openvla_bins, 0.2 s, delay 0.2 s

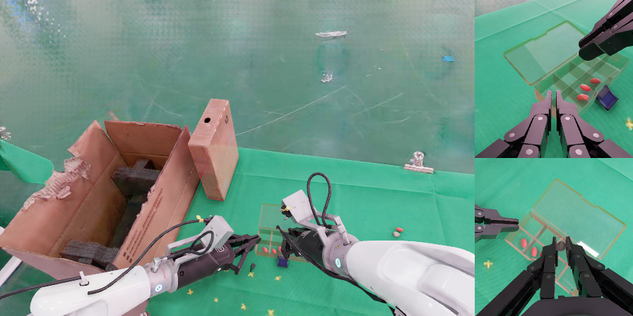R 126 187 710, -20 11 97, 88 -42 23, 12. L 46 207 728, 76 -9 64, 57 57 -59, 4. Camera 725, -12 -65 -75

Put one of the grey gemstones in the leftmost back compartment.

114 129 136 132 121 121 0 128 128 128 128 128 128 9
